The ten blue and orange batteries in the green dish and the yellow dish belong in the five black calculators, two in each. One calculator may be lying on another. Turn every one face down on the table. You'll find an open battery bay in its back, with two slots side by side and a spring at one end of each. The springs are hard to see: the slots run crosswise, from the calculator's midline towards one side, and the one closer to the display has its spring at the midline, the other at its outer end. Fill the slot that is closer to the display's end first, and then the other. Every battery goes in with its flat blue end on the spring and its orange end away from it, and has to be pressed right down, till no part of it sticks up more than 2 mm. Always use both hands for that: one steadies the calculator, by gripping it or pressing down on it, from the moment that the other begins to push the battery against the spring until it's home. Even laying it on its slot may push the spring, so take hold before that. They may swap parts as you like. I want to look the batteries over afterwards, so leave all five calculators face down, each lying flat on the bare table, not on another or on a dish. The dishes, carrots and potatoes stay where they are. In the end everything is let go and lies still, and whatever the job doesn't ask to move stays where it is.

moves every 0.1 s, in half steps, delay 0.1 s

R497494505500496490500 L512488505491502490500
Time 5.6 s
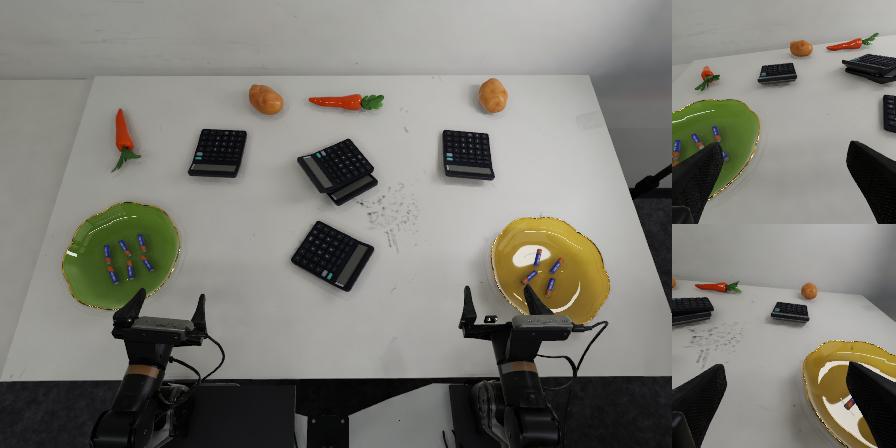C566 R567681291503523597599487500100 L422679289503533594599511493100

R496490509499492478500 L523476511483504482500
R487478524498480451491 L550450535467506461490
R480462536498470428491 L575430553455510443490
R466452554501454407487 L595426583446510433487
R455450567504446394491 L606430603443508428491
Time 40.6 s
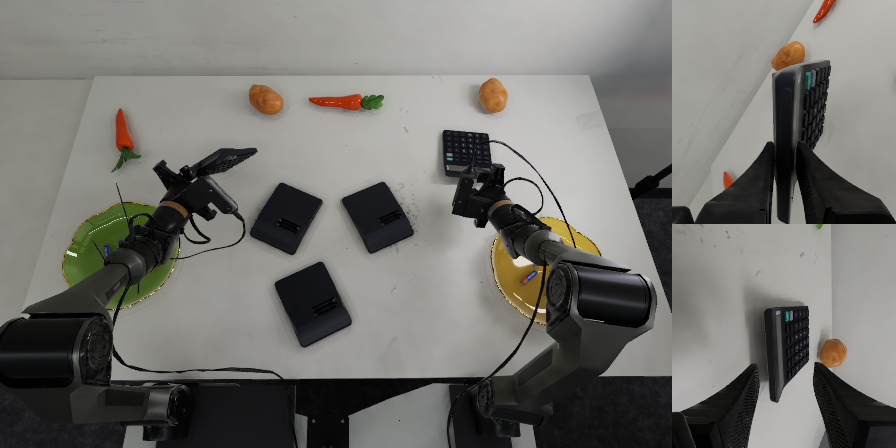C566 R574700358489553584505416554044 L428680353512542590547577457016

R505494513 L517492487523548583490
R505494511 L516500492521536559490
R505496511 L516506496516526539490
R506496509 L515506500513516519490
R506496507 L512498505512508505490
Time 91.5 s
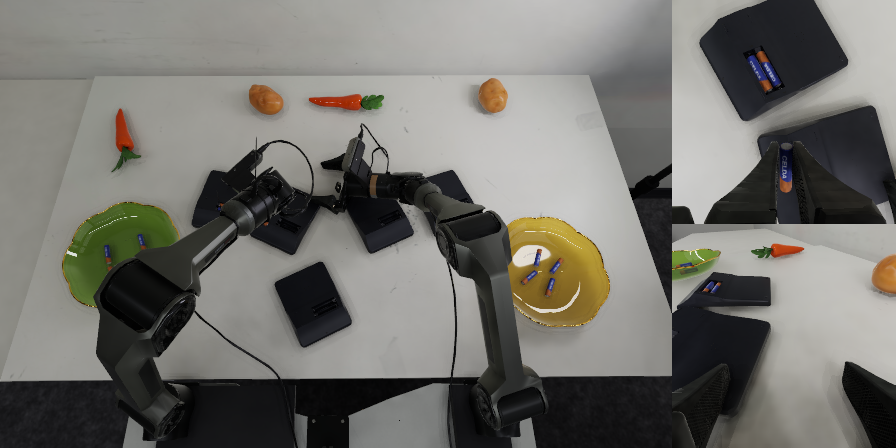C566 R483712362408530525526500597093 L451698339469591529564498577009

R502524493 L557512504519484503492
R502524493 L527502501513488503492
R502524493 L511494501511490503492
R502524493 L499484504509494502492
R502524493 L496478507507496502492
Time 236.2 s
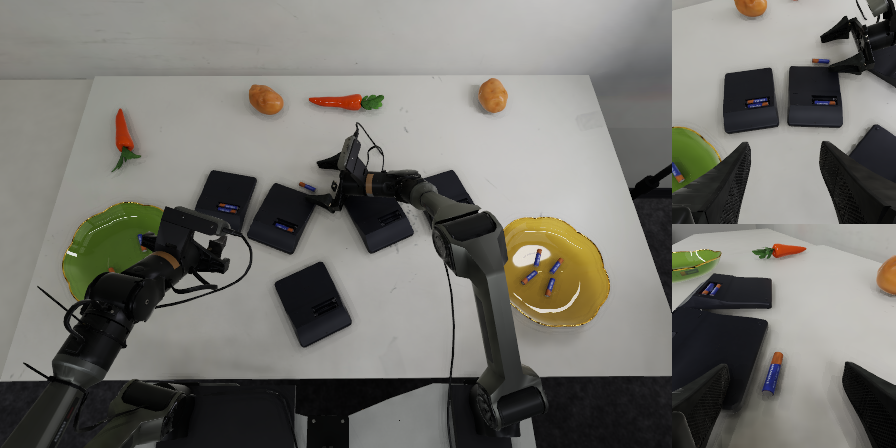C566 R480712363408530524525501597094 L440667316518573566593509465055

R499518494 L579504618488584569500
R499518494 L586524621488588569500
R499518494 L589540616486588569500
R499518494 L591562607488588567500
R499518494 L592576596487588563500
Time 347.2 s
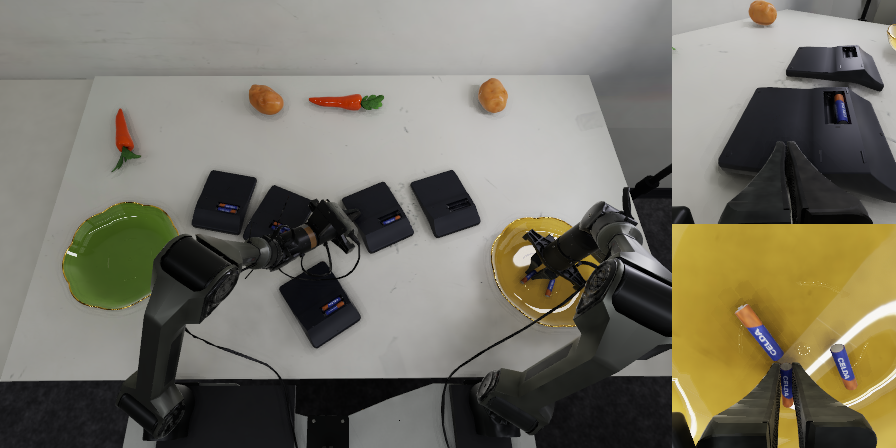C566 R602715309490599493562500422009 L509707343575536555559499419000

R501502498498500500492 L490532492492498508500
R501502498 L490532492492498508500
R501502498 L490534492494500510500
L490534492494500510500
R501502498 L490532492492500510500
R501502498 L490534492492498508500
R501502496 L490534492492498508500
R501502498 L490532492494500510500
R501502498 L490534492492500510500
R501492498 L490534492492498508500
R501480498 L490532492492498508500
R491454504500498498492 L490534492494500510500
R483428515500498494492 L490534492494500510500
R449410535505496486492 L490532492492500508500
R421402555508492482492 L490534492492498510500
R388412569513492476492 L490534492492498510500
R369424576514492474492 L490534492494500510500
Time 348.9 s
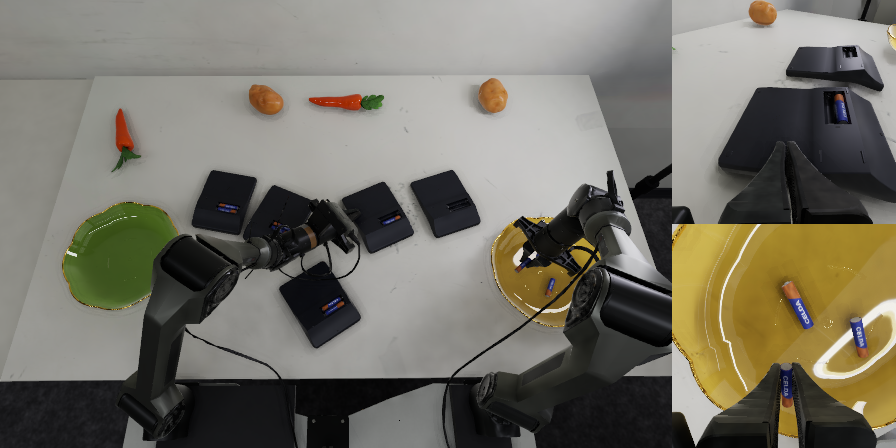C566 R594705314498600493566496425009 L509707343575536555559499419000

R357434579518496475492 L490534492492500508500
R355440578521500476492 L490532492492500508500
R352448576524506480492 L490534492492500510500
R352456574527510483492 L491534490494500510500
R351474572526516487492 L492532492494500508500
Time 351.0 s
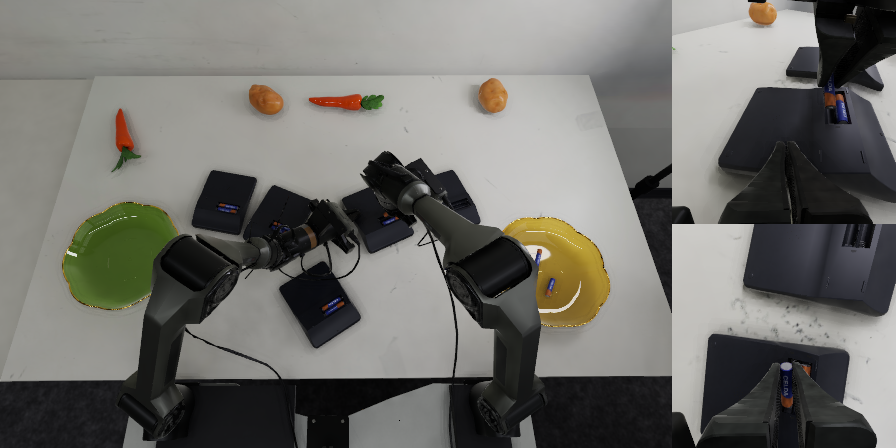C566 R528705345526594521556503417009 L509707343575536555559499419000

R498490500 L490534492492498508500
R500494500 L489534490492500508500
R500498498 L491534490494500510500
L490534492492500510500
L489534490492500510500
L490534492492498510500
L490532492494500510500
R501504498 L490532492494500510500
R501508496500502498492 L490532492492498508500
R499514494 L490534492492500508500
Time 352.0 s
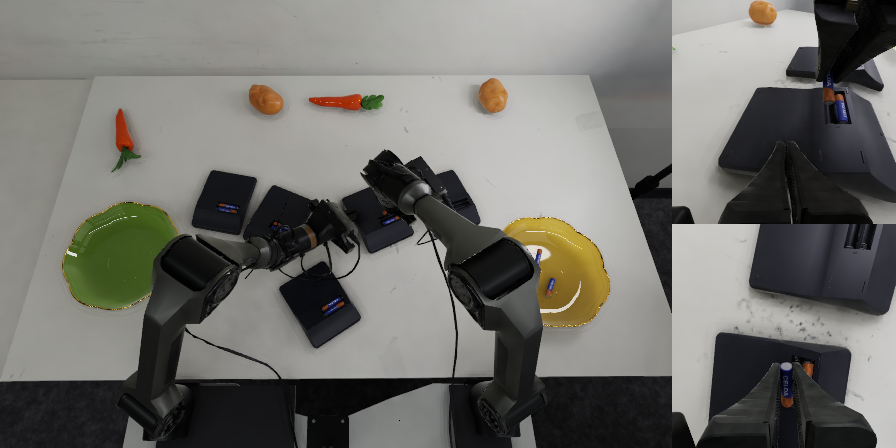C566 R527703346525594522556505417009 L509707343575536555559499419000

R500520492501502496492 L490532492492500508500
R502528491 L490532492494500510500
R502532493 L491534490494500510500
R501526496 L492532492494500510500
R501522498 L489534490492500508500
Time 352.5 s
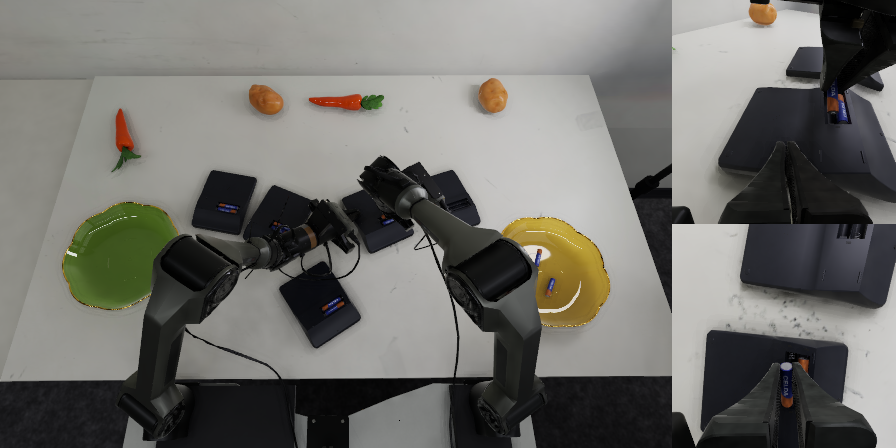C566 R527705344527594522554504416009 L509707343575536555559499419000

R497518497 L490534492492498510500
R495516495 L490534492492498510500
R495516495 L490534492492500510500
R497516497 L490534492492500508500
R500516498 L490532492492498508500
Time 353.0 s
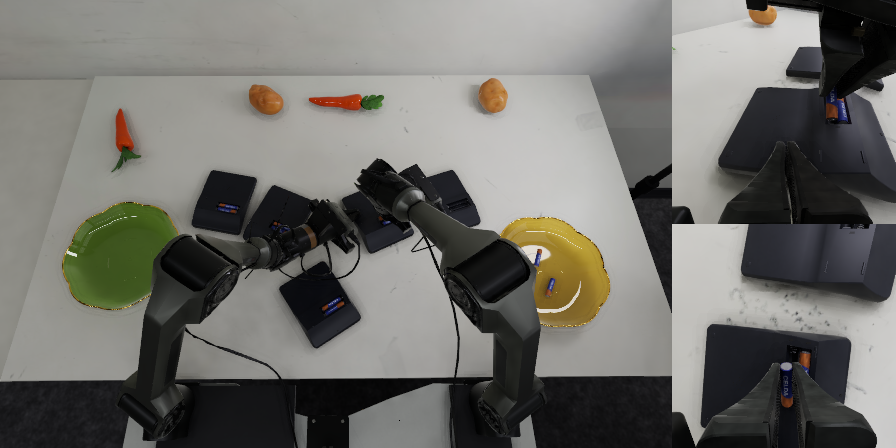C566 R525706343526594523554505416009 L509707343575536555559499419000

R502516500 L490532492494500510500
R502516501 L489534490494500510500
R504516501 L490532492494500510500
R504516501 L490534492492500508500
R502512501 L490534492492498510500
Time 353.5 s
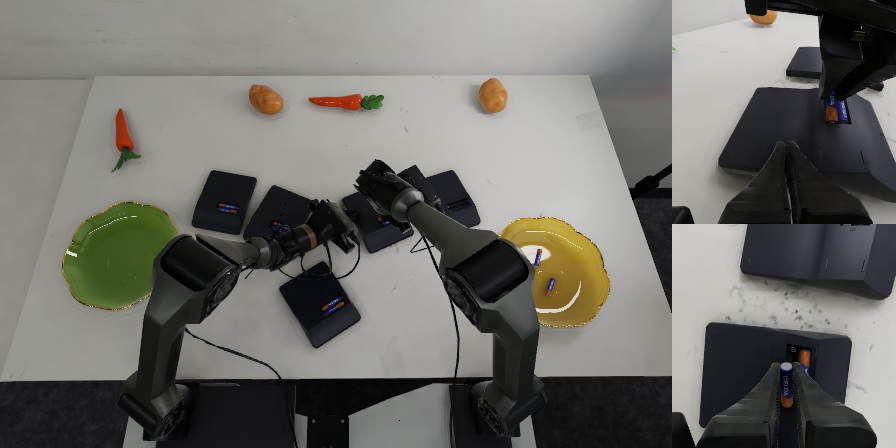C566 R525707343527594523555505416009 L509707343575536555559499419000

R504508499 L489534490492498510500
R501506498 L489534490492500510500
R501504498 L490532492492500508500
L490532492492498508500
L490532492494500510500
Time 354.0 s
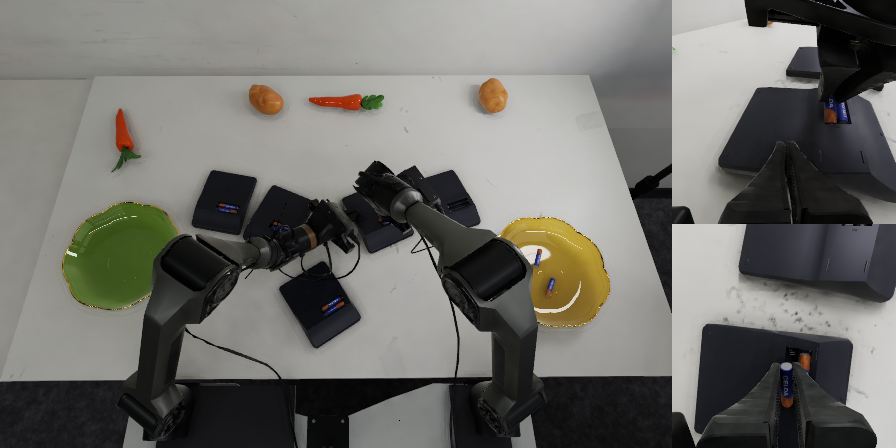C566 R525708343527593523555504417009 L509707343575536555559499419000

L490532492494500510500
L490532492494500510500
R500500498500500500514 L489534490492500508500
R500500498500500500507 L490534492492500508500
L490534492492498508500
L491534490492500510500
L491534490492500510500
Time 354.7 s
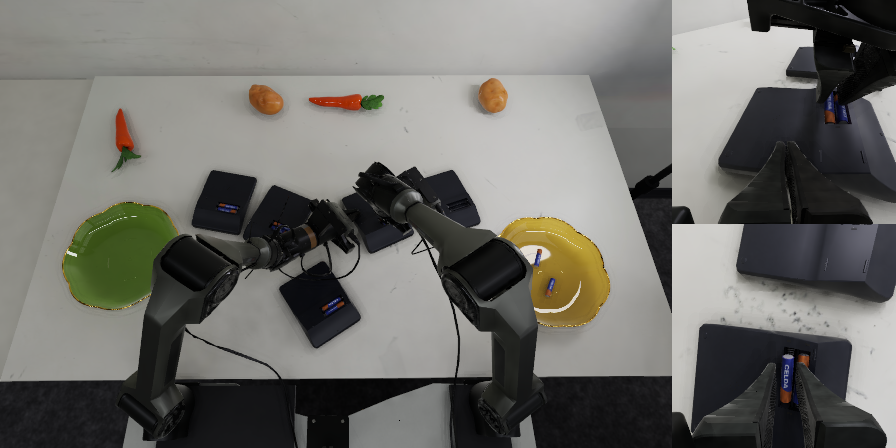C566 R526708343528593523555504417016 L509707343575536555559499419000

L490534492492500510500
L490532492494500510500
R499486502 L490532492494500510500
R500476500 L490532492494500510500
R500466500 L490532492492500508500
R502458500 L490534492492500508500
R500462498 L491534490492500508500
R500470498 L491532490494500510500
R501480498 L492532492494500510500
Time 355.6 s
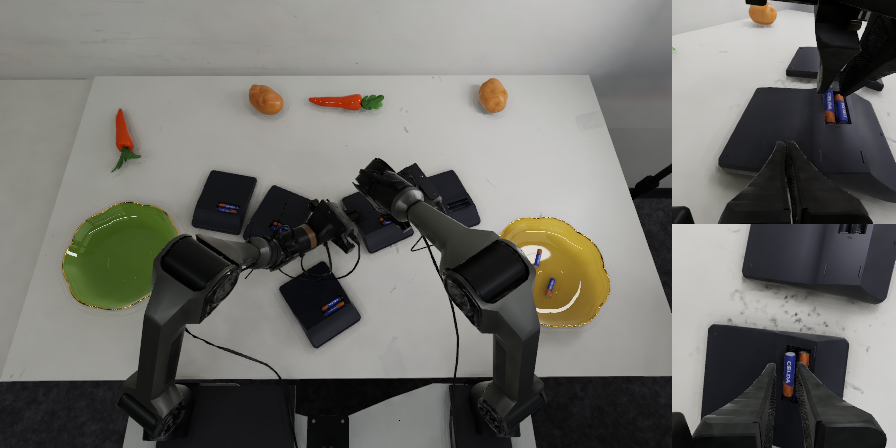C566 R525705343528593523555504417016 L509707343575536555559499419000

R501484498 L490534492492500510500
R502484500 L490534492492498508500
R502484500 L489534490492500508500
R500486500 L490532492494500510500
R500490500 L490534492492500510500
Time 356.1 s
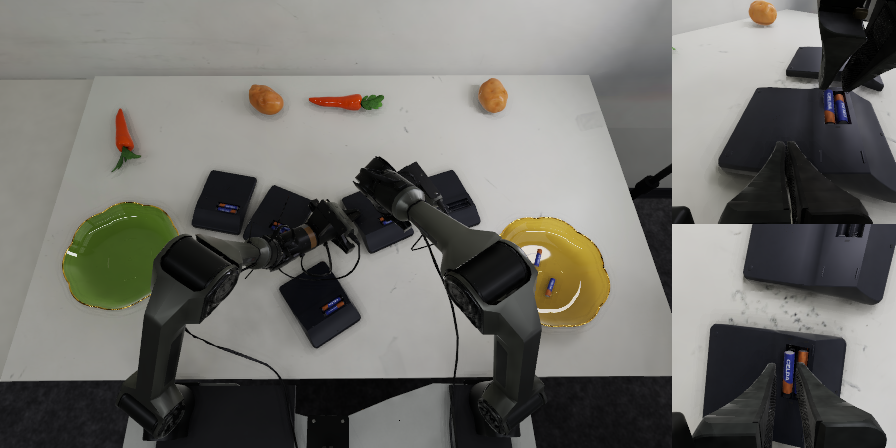C566 R525703343527593523555504417016 L509707343575536555559499419000

R500496500 L491534490492500510500
L491534490492500508500
L490532492494500510500
L490532492494500510500
R500504502496502509500 L490534492494500510500
R500508502492506518500 L490534492492500508500
R500512506486510534491 L490534492492500508500
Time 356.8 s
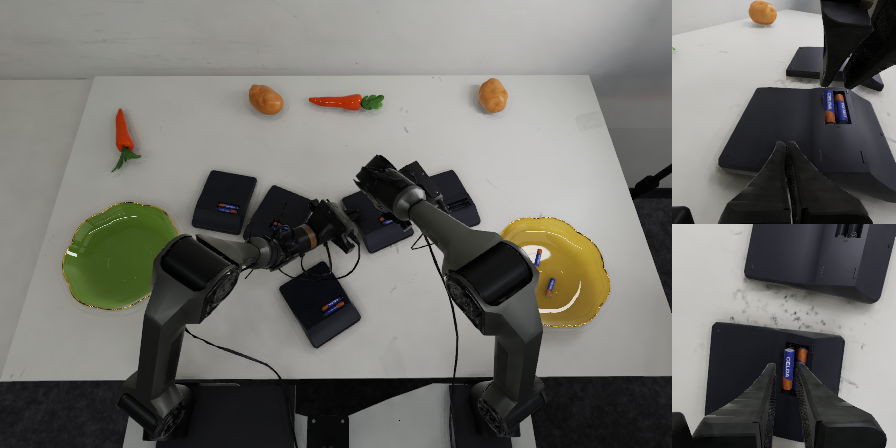C566 R525703342526594521555504417016 L509707343575536555559499419000

R501516512483514546491 L489534490492500510500
R500520515485514545490 L491534490492500510500
R497524513489512538500 L491534490492500510500
R493530506494506524500 L491534490494500510500
R492536500499504511500 L490532492494500510500
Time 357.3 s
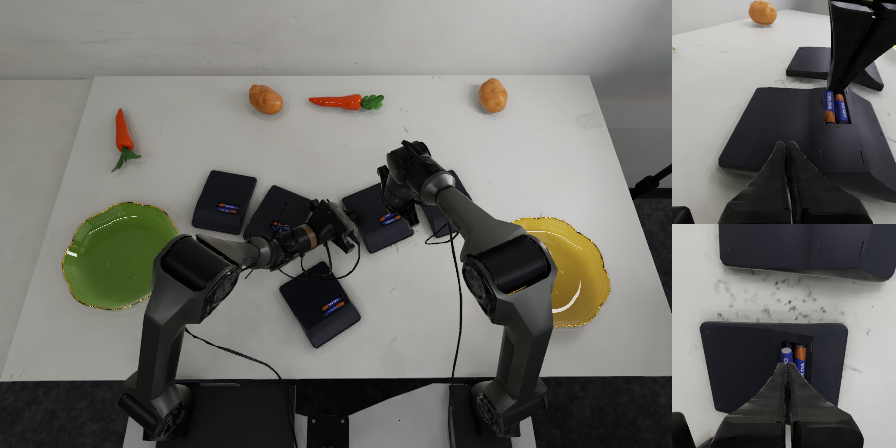C566 R526705343502600509546507411000 L509707343575536555559499419000

R496546493 L490532492494500510500
R500552490 L490534492492498508500
R500548492 L490534492492500508500
R500542494 L490534492492500508500
R499536494 L490534492492500510500
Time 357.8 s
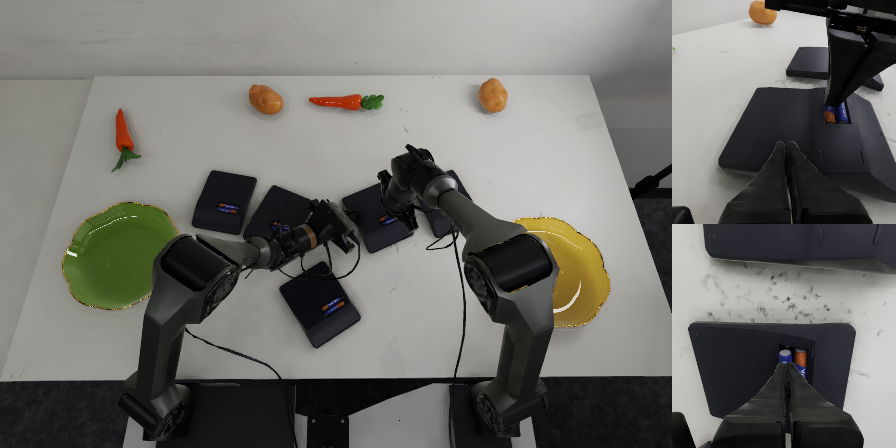C566 R525709342499600509545509411000 L509707343575536555559499419000

R499532496 L491534490492500510500
R499530494 L492534492494500510500
R499530496 L490532492494498510500
R499530496 L490532492494500510500
R499530496 L490534492492500508500
R499530496 L490534492492498508500
R499530496 L490534492492498508500
R499520496 L489534490492500510500
R498512499 L490534492492500510500
R499502502 L490534492492500510500
R498492507 L490532492494500510500
R500494510 L490532492494500510500
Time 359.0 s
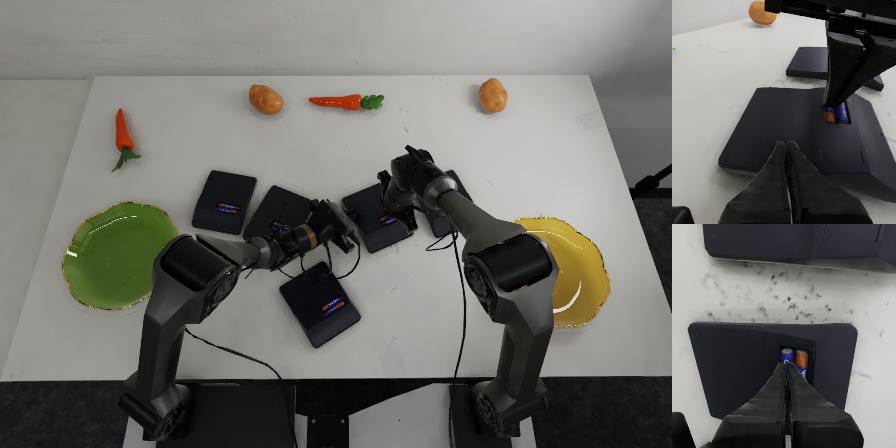C566 R525709343499599510545509411000 L509707343575536555559500419000

R504502509 L490534492492500510500
R505518503 L490532492492498508500
R506528499 L490532492492498508500
R506536492 L489534490494500510500
R506544490 L490534492494500510500
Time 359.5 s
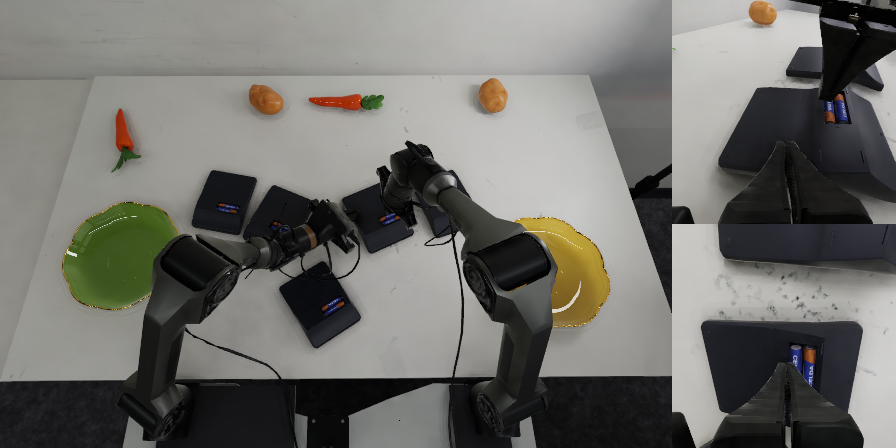C566 R525708344499600509545509411000 L509707343575536555559500419000

R505546488 L490532492492500508500
R504542493 L490534492492498510500
R503534495 L490534492492498510500
R503532495 L490534492494500510500
R503532495 L490534492492500508500
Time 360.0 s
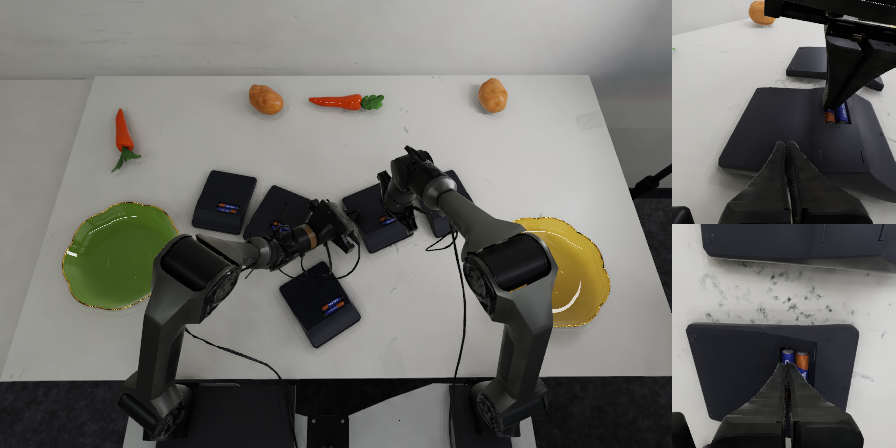C566 R525710343499600510545509411000 L509707343575536555559500419000

R503532495 L490532492492500508500
R503532495 L490534492492498508500
R503532495 L491534490492500510500
R503532495 L491532490494500510500
R503532495 L490532492494500510500
R503526495 L490528492492500510500
R501520498 L492524494492498508500
R502506501 L495512495492498508500
R501492504 L498500499492498510500
R502472508498500499514 L500480498494500510500
R504456509498498499508 L500458498496500507500
R529446499500490498513 L516438492501500504514
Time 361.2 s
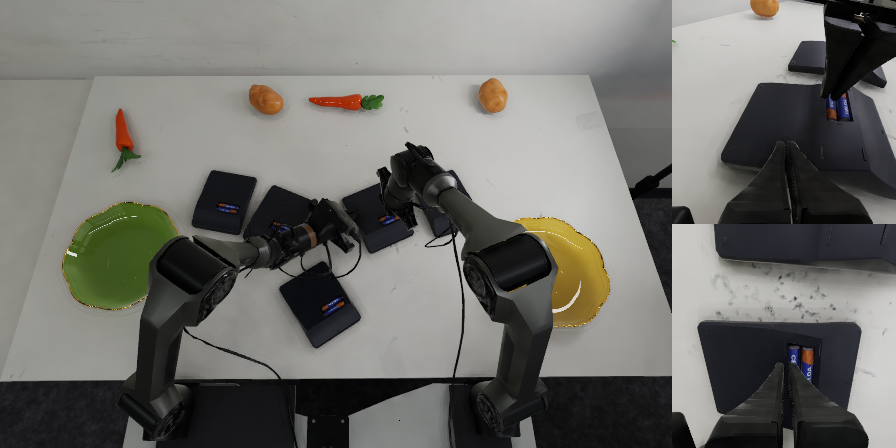C566 R525707344499600510545509411007 L508707343573542554560499420000

R551440491501484498507 L532420490506500499508
R593446477503472495513 L572414484511500495521
R623458463502462493508 L603416482515500494516
R644480449502456491510 L632428483516498492532
R652490447504456491507 L648434483516498492523
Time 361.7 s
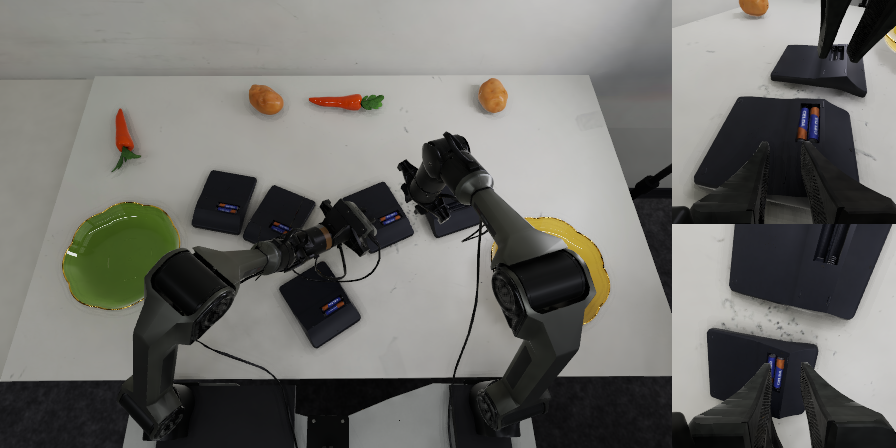C566 R539695340499599511560509420025 L518701338571545554559503420029

R654502447504458491510 L654452482512498489534
R653506451506458490507 L654464480505498488524
R653514453506460490510 L644470480503498487529
R651520452506462490507 L631468481500498485518
R651526452503466489509 L600466487500500485516
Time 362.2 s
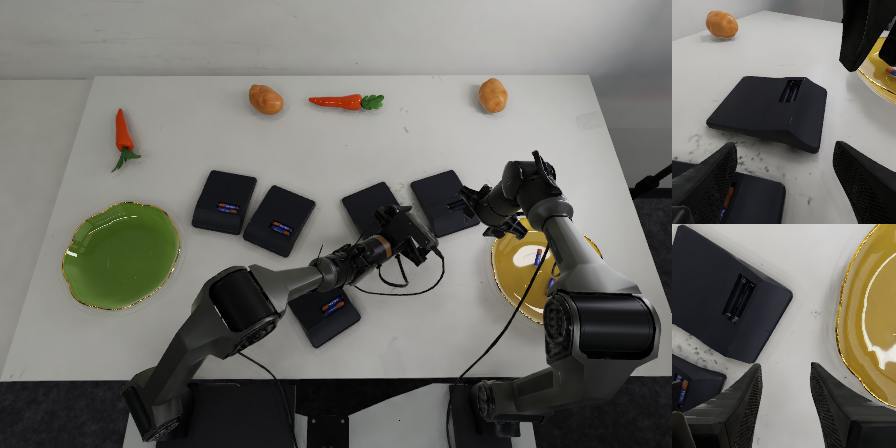C566 R571694327502599512580505441041 L547700333572541556560504420081

R650530450501468489506 L575462494500500485508
R639534453501470489508 L545460499503500487500
R627536456500472492506 L528458503504500491500
R595534466499480494505 L517456504506500490500
R568532477499486496500 L516454504506500490500
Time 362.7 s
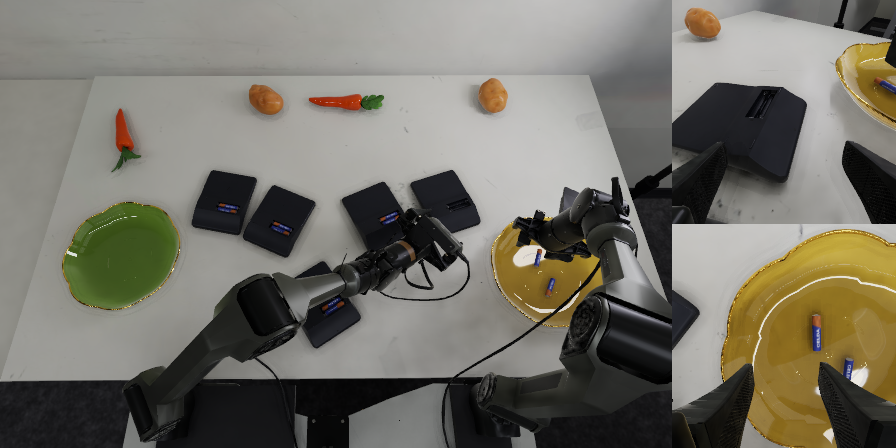C566 R599699317505599513591500459054 L557702331573541555560501420093

R536528487498492499500 L516454504506500490500
R517522494 L516452504506500490500
R506516499 L513458503504500493500
R504514499 L509468502505500495500
R504514499 L504478501
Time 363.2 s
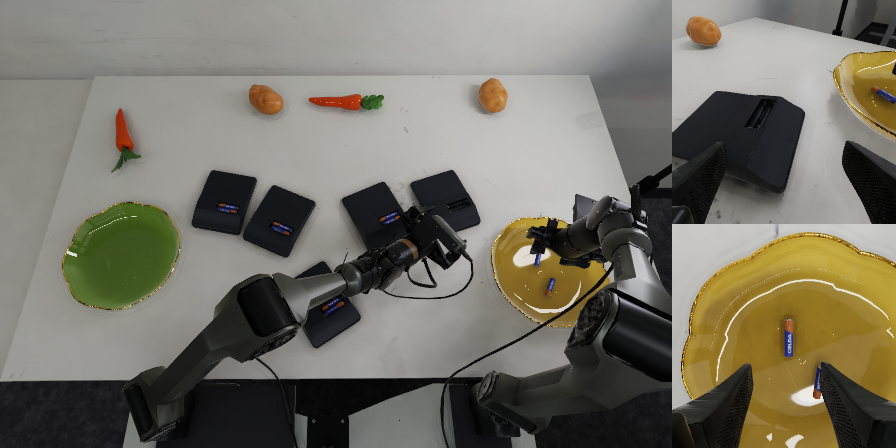C566 R605701314506599512593499464055 L558698332574538556560500420093

R504512499 L502486500
R502508500 L500492500
R500504500 L500496500
hold
hold
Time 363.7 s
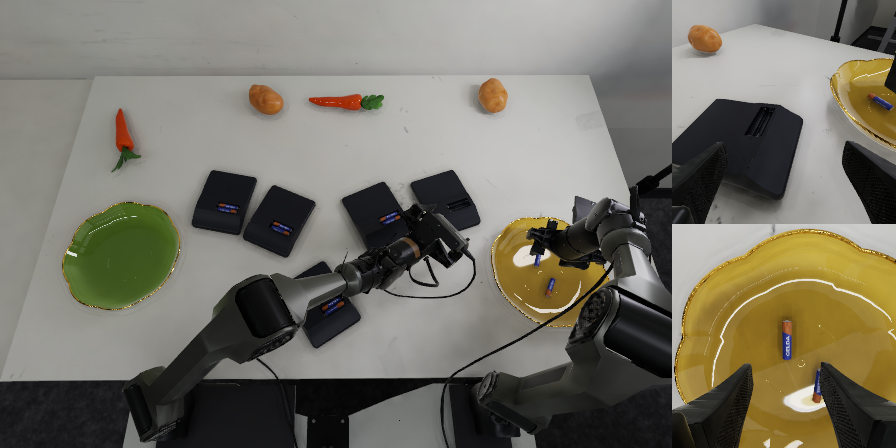C566 R605702314506599512593499464055 L559696332574537556560501420093

hold
hold
hold
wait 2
R500506500500500500493 L503508503
R500512502500500500493 L505514505
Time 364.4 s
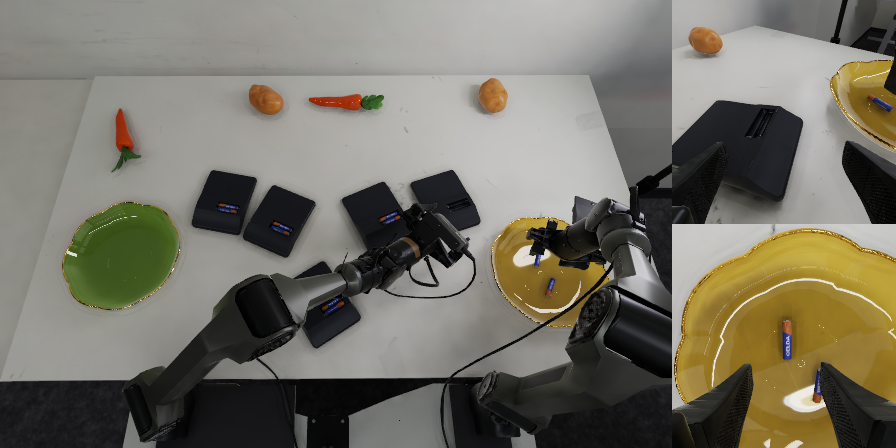C566 R605703314506599512593499464052 L559696332574537556560501420093

R500526502500500500480 L512526507
R500538502500502500483 L515540511
R500544502500502500483 L512544507
R501546504500502500491 L507542504
R501542504 L502538500
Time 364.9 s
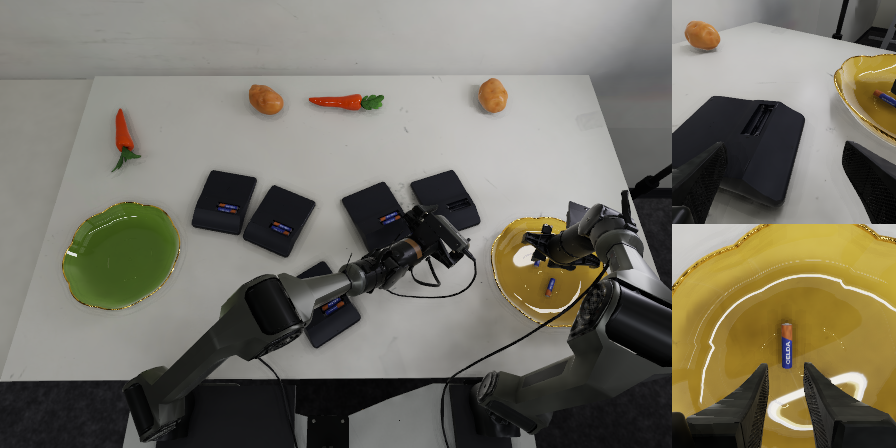C566 R606709314505599511593499463026 L561701333574537556560501420093

R501538504 L499536496
R499526502 L499536494
R499518502 L496542491
R499508502 L494544491
R499504502 L494542491
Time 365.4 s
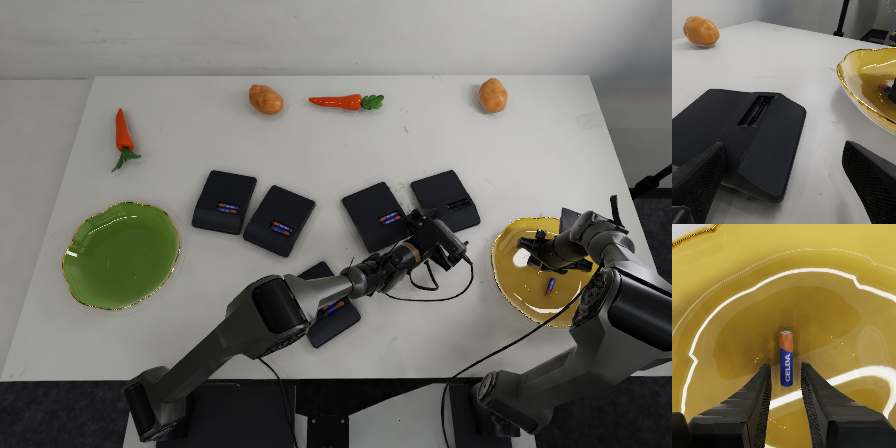C566 R606715314506599511593499463024 L561704333574535557561501420093

R499504502500500500491 L494538491495502503500
R499504502500500500491 L494536491493502504500
R500504502500500500495 L494536491493502506500
L492538494493500506500
L492538494493500506500
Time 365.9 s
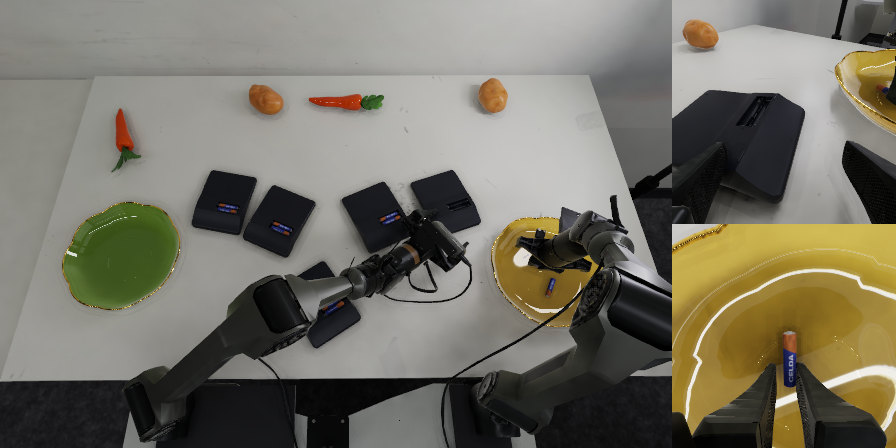C566 R605715314505599512593500463016 L561704333575533557560501420093

L492538494493500506500
R500502500500500500485 L492536494493500506500
R500502500500500500485 L492534494493500506500
R501502498500500500492 L492532494493500506500
R501502498500500500492 L493532496493500506500
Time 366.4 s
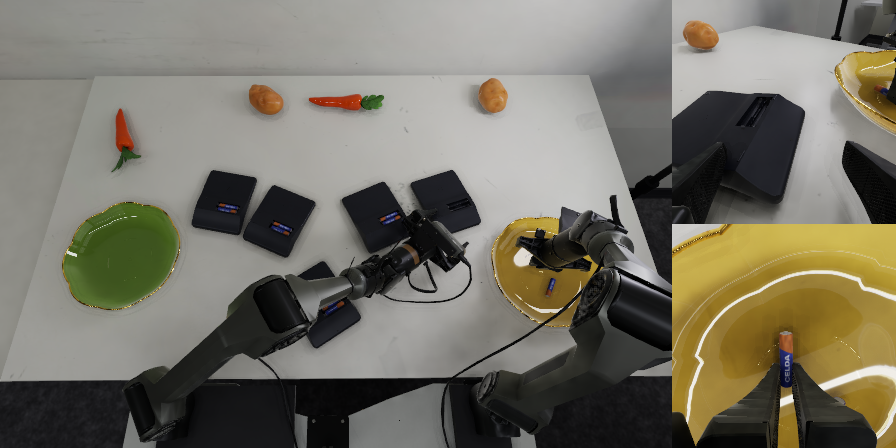C566 R605715315505599512593500463009 L561704333575532557560501420093

R500502498500500500492 L493530496493500506500
L495528495495500505500
L495528495495500505500
L495528495493500506500
L495528495493500506500
L495528495493500506500
L495528495493500506500
L495528495493500506500
L493528496493500506500
R500492500 L493528496493498506500
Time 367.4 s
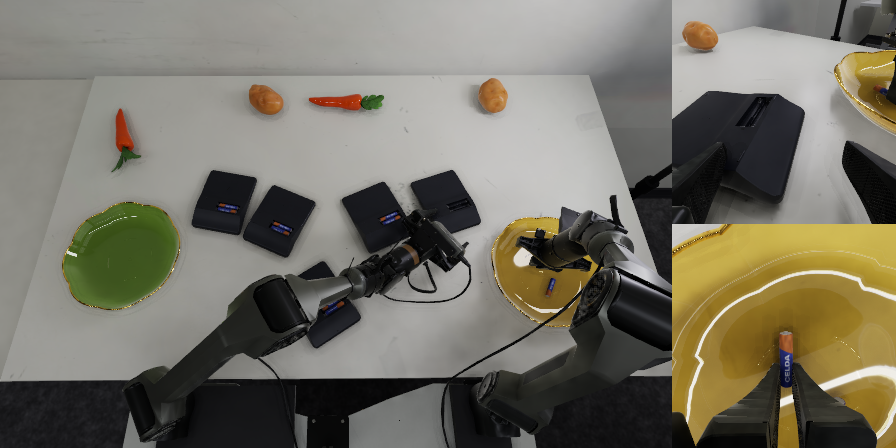C566 R605715315505599512593500463009 L561704333576532557560501420093

R500482500 L495528495493498506500
R495458505500504502492 L495528495495500505500
R489436513503508503492 L495528495495500505500
R470416536507522511492 L495524495495500505500
R448406556512536516492 L495526495493500506500
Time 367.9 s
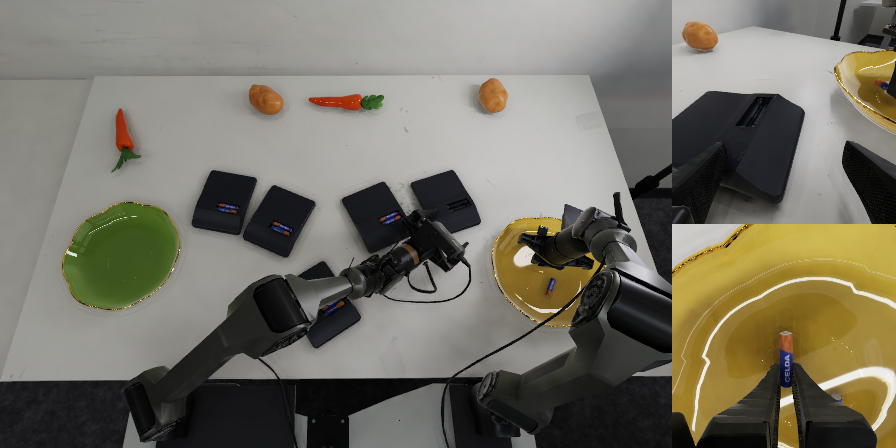C566 R605712316505599512592500460009 L561704333576532557560501420093

R417412581513554526492 L495526495493500506500
R393422593511566536492 L495524495495500505500
R375436593505572544492 L495524495495500505500
R363452586498572550492 L495524495495500505500
R352470574486570551492 L495524495495498505500
